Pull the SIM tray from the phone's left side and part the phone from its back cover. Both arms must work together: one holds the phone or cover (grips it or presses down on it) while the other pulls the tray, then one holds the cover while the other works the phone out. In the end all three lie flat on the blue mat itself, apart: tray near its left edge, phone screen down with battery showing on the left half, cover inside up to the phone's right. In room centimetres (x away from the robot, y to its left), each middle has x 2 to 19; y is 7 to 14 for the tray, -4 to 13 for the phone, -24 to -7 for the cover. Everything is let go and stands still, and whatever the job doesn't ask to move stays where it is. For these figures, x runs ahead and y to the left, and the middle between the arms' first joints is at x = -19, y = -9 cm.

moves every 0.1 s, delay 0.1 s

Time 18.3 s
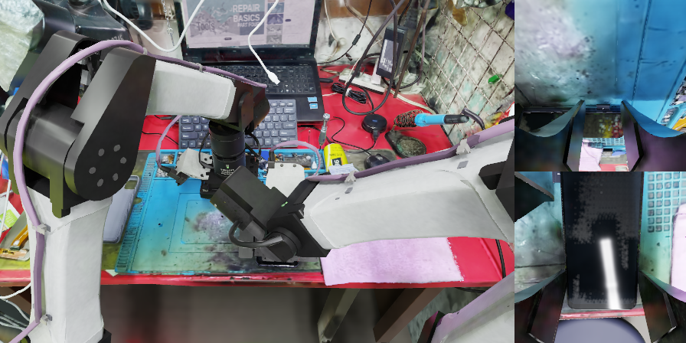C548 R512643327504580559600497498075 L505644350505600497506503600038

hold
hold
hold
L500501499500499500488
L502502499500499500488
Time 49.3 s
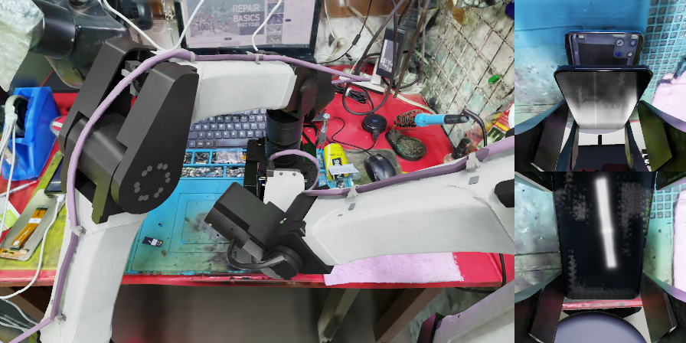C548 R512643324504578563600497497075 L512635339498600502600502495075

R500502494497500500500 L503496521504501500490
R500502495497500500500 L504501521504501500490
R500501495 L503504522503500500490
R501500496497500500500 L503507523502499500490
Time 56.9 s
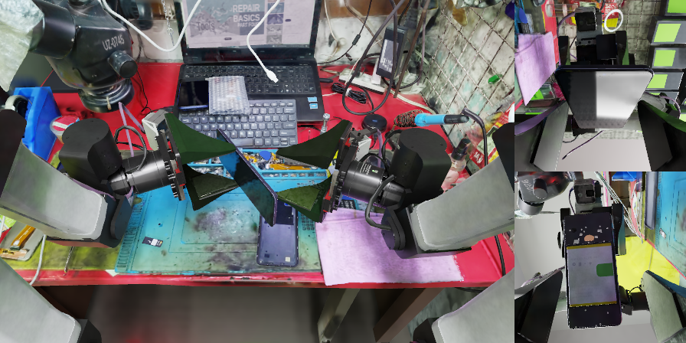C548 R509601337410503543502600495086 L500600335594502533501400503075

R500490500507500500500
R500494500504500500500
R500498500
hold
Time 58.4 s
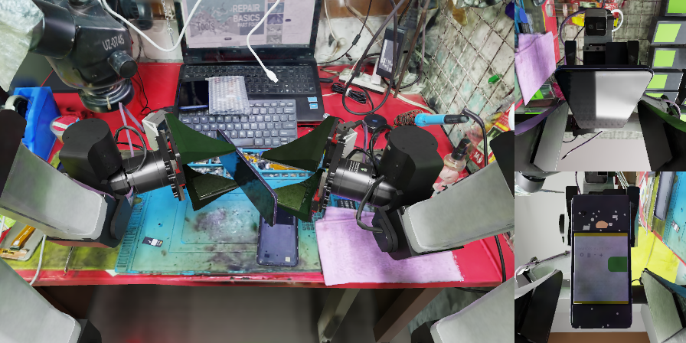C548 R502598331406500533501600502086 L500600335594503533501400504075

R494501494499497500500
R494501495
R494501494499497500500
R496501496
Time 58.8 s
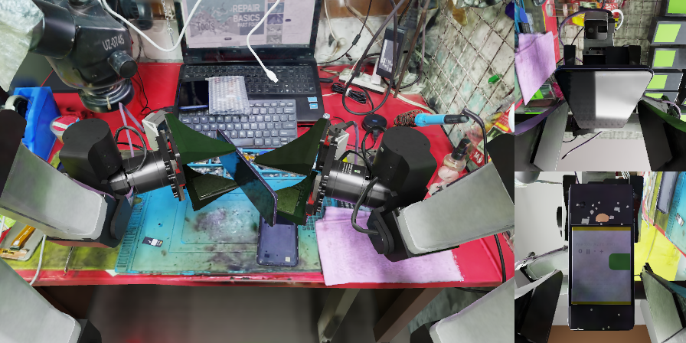C548 R500598329404500529501600502086 L500600335594503533501400504075

R496501496
R495501495499498500500
R496501496
hold
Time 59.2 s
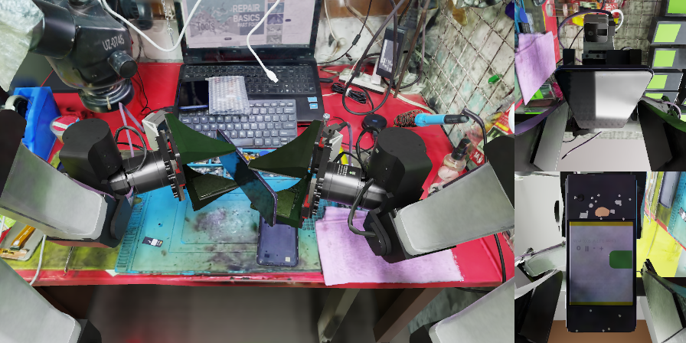C548 R498598327404500527501600502086 L500600335594503533501400504075

hold
hold
hold
R500501501499501500460
R500501501499501500460
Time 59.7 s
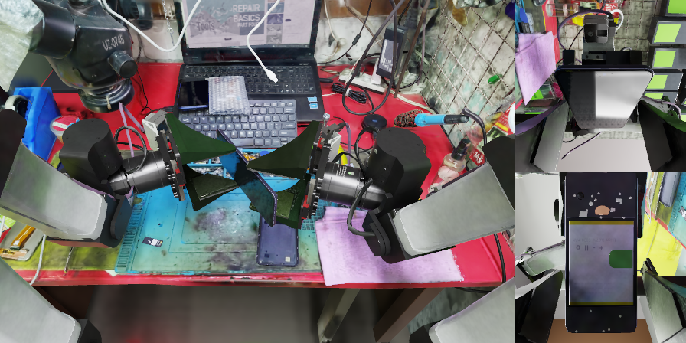C548 R498598327404500527501600502074 L500600335594503533501400504075

R500501501499501500460
R500501501499501500460
R500501500499501500460
hold
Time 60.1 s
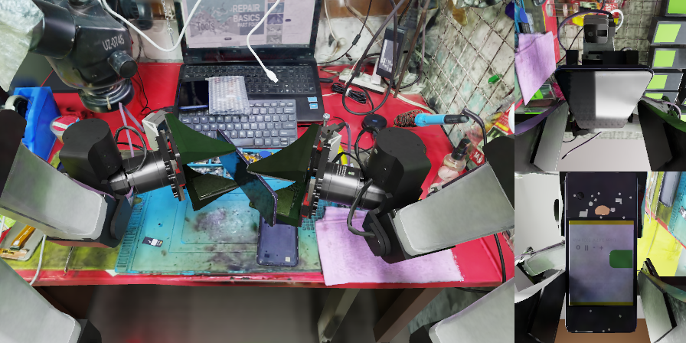C548 R498598327404500527501600502075 L500600335594503533501400504075

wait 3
L500500500500500500514
L500500500500500500513
L500500500501500500511
hold
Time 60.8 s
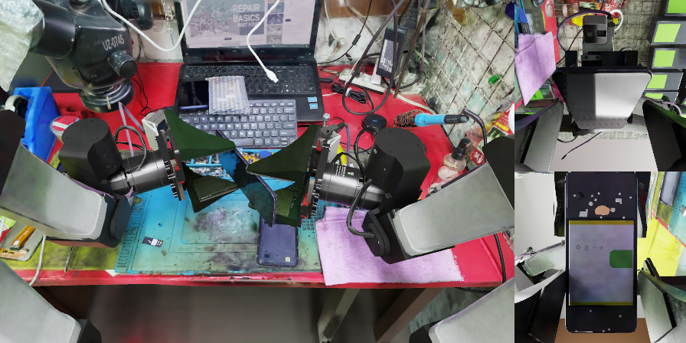C548 R498598327403500526500600502075 L500600335594502533501400503086

R502501501
hold
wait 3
L487502492501499501500
L475503484502497502500
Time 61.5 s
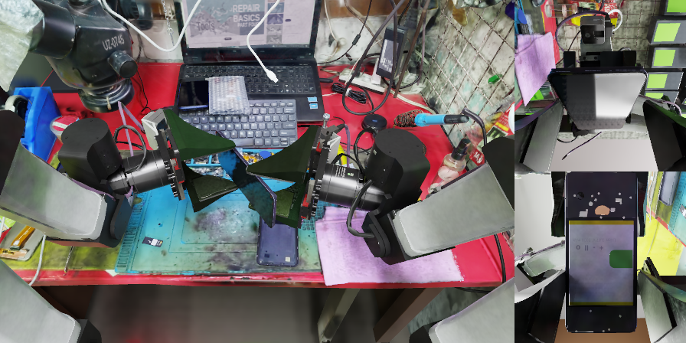C548 R498598327404500526501600501075 L499600335594502534501400503086

L466503477504496503500
R502501502501501497490 L469500476510495506500
R504502504502503494490 L473501477512494509500
R503505506503506491490 L478504482513492512500
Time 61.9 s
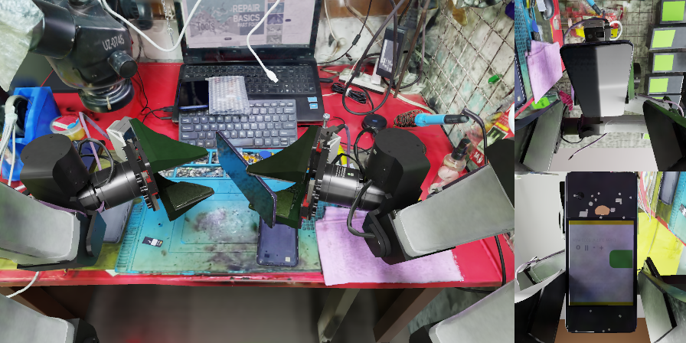C548 R498598326404502527502600500075 L488599331589502546506400495086

R502508509504509489490 L481506487513491513500
R498514511504512486490 L484510491512491513500
R495518512504514483490 L485513494511490513500
R492520510505513481490 L484513496510489514500
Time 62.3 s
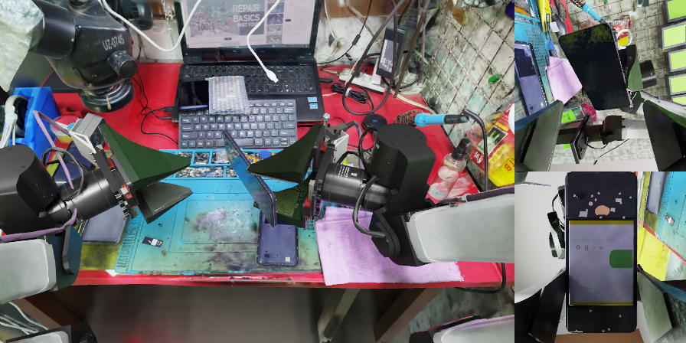C548 R498600328408511537513599503075 L482600329582504557520405478086

R491520510506513479490 L484510497512487515500
R492519512507512478490 L483510498512487515500
R493515513508511477490 L483513499510487515500
R493510516510510477490 L482514500509487516500
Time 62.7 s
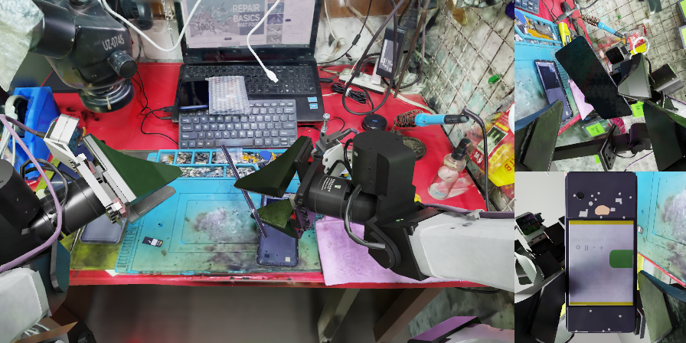C548 R496609328416529546533594502075 L477600329573505568538414465086

R493506516511508477490 L482513500509487516500
R493503515511506477490 L482512499509487517500
R494502515511505476490 L482514499508487517500
R494500514511504476490 L482514499508487518500
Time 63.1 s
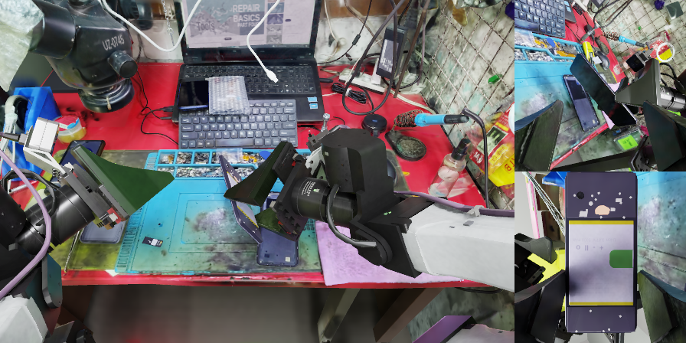C548 R494615329429546553557582505075 L470601331561505579560431458086

R494500513510503476490 L481515499507487518500
R494502513509501476490 L480514499507487519500
R494505513508501475490 L480515499505487519500
R494508512507500475490 L479514498504487519500
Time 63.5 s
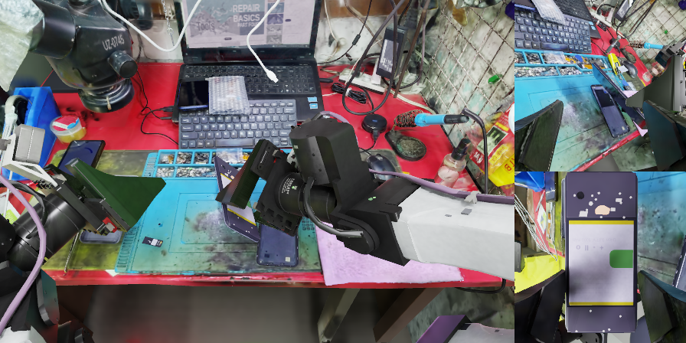C548 R492616331439556557572569509075 L464601331551505586575448459086

R494509510507499474490 L479514498503487520500
R494508510507499475490 L477512498501487521500
R492507511507499475490 L476509498500487522500
R490509511507500475490 L474504497496488523500
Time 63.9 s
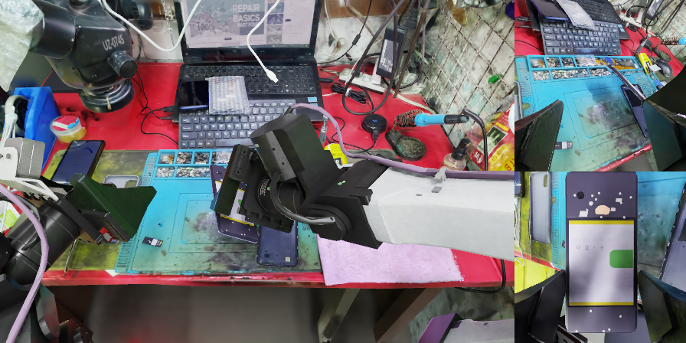C548 R491621331454567558587548513075 L455605332536511593590468469086

R487511511507501474490 L473501496494488524500
R485514510507502474490 L473501494488490523500
R483517509507503474490 L474506494483492521500
R482519509509504475490 L474510493478495519500
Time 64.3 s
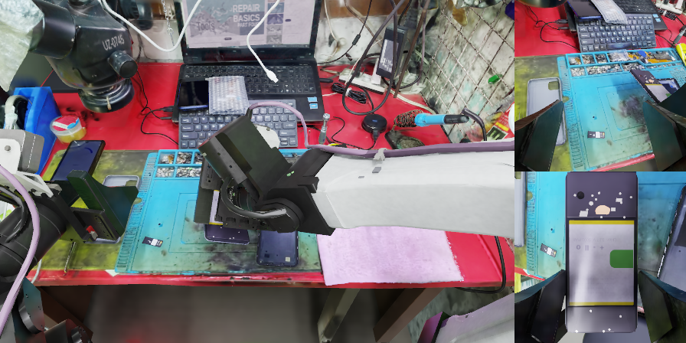C548 R487626332468573560595529515075 L447603331523522595597485480086

R482521509510505475490 L475512492476497517500
R484523509511506478490 L479510490477500515500
R488523510510506482490 L484508490480502512500
R492520510509506486490 L489507490484503510500
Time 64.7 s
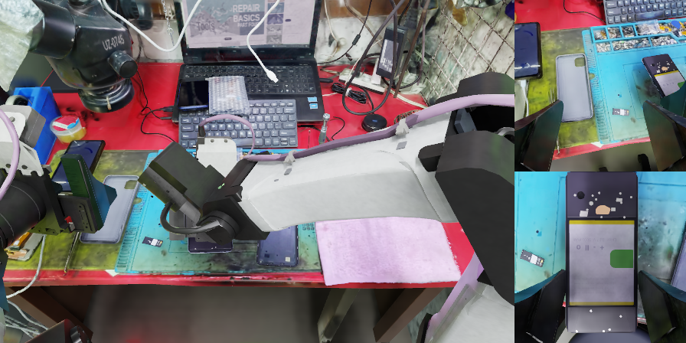C548 R481634332484574566598508516075 L438606329515545588599495485086

R494516509508506488490 L493505490487504508500
R494509508507504492490 L497502491491503505500
R496509507506503494490 L499499493494503503500
R499509506505503495490 L501498494497502502500
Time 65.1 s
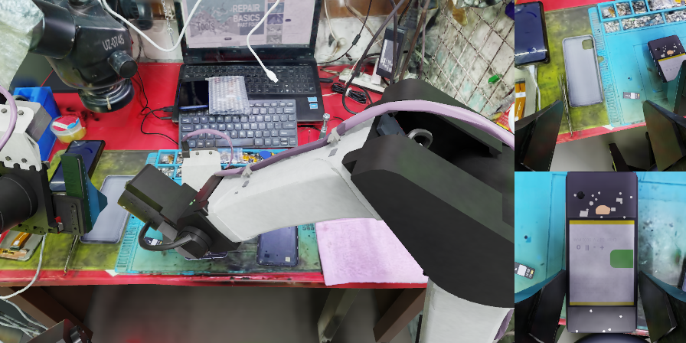C548 R480638333490572569599500513075 L435608327514554583599500484086

R498511506504502496490 L502497496
R497513505503502497490 L502496497
R496513505503501497490 L502495497
R496513505504501498490 L502495498
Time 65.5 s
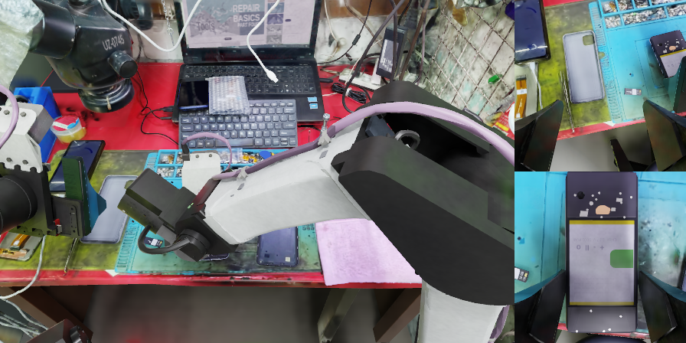C548 R480640333492572569599499512075 L435608326513556582599501484086

R497513505504501498490 L502497498
R498513504504501497490 L502499499
R500513503503501496490 L502500499
R501513502503501496490
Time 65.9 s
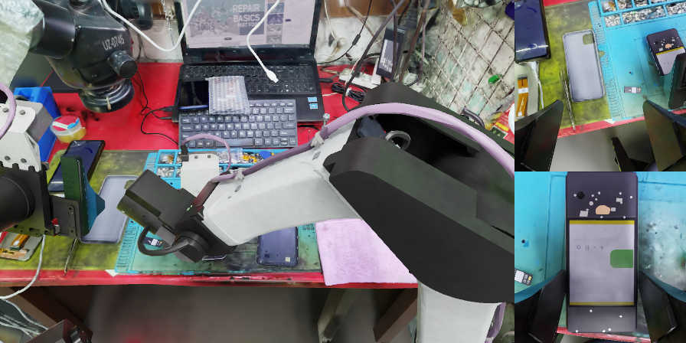C548 R479641334491571570599500512075 L435607326513556582599501483086

R502512502503501496490 L502499501
R501511502503501496490 L502499501
R502511502502501496490 L502499501
R502511502502501496490 L502499501
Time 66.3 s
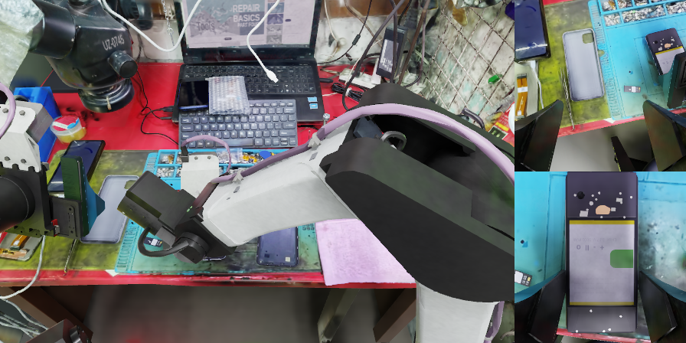C548 R479642334491571570599500512075 L435607325513556582599501483086

R502509501502501496490 L501499501
R500504501502501498490
R501504501
R501504500
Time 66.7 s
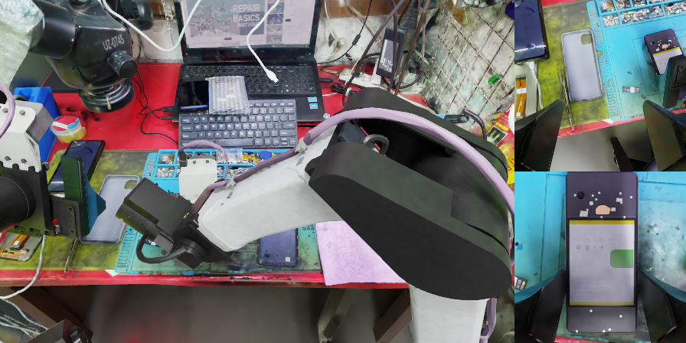C548 R479643335493568573599498511075 L435607326514556582598500482086

R502504499
R502504499
R502504499
R501502499498500498514
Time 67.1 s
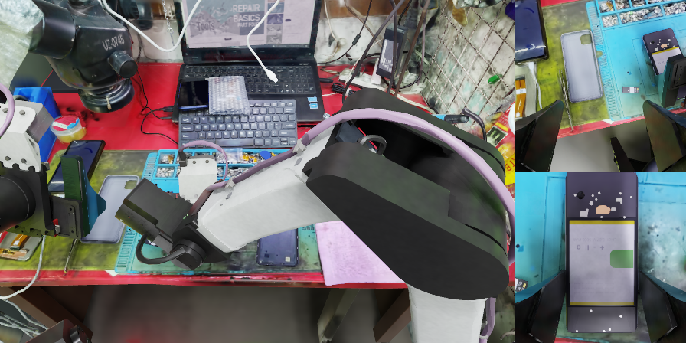C548 R479643335493568573599498511075 L436607326514556582598500482086

R499500499498500498513
R500499498498499498512
R502500497498499498500
R502497497
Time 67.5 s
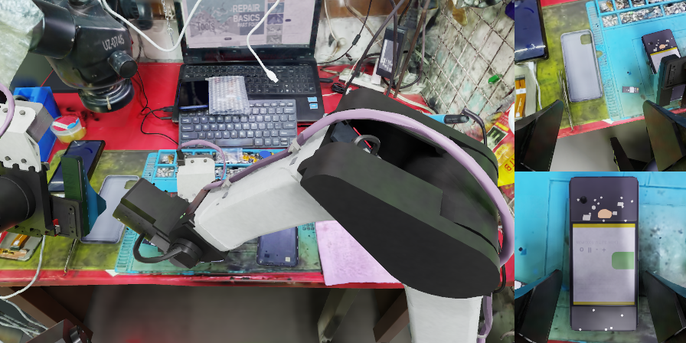C548 R478643336494568573599498510086 L436607326514556582598500482086

R501494497498499500500
R500488497499499501500
R499482498500499503500
R497471499501499506500
R495460500502499508500
R493445501504499512500
R492433501506499516500
R508429495504497512500
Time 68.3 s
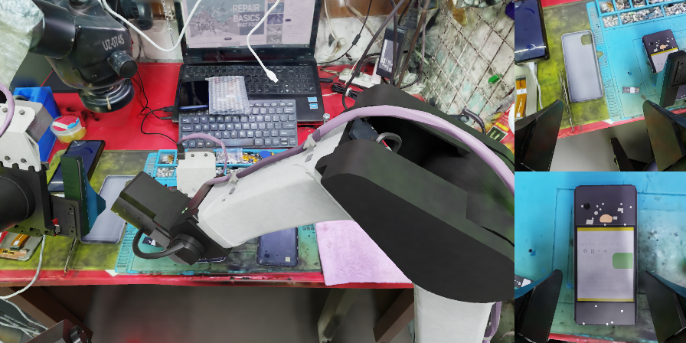C548 R476635336490565575599504510086 L435607326514556582598501482086

R526431489501495506500
R540445486497493500500
R548463484494490495500
R551479485493489492500
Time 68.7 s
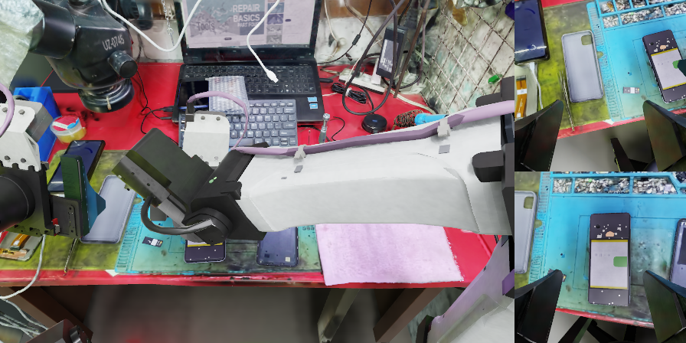C548 R482615335482561577598512513086 L435607326514556582598501482086

R552487485492487491500
R550486485493485493500
R547484486494485494500
R546483486495485495500
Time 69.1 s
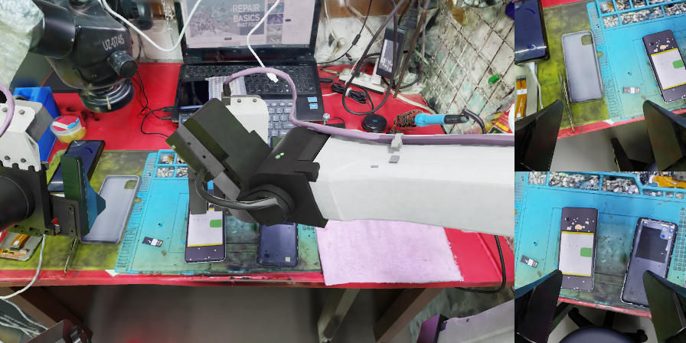C548 R498611334482566573598506519086 L435607326514556582598501482086

R544484485496484496500
R544487485496485496500
R544487484498485497500
R542487484499486497500
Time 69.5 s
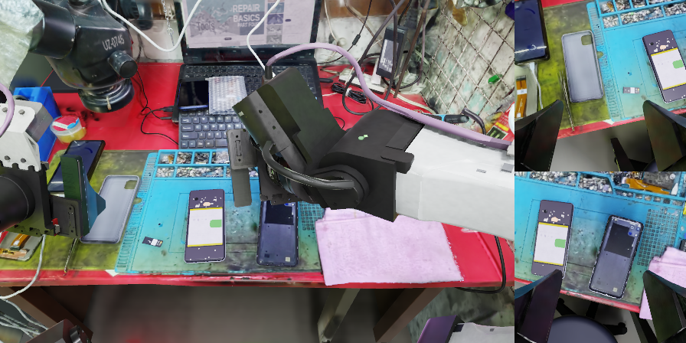C548 R512605334479567571597503526086 L435607326514556582598501482086

R538488484500486497500
R526491485500487498500
R520494485500488499500
R517496486500490499500
